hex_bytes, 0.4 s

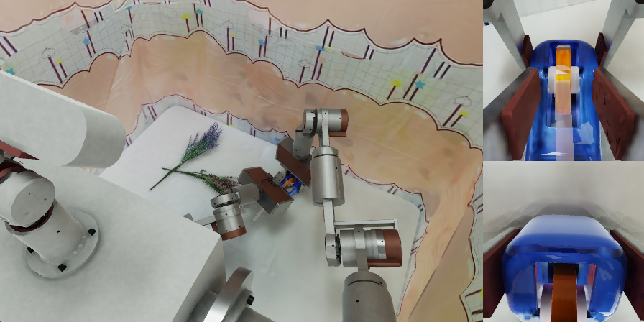R 175 902 583, 1 100 1, 64 0 -77, 54. L 144 870 556, 64 57 52, 62 1 -78, 33. Camera 920, 0 80 60, 100 0 0

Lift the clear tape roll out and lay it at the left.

801802818800800800D9F7FE7F98037EE7FA810FFF
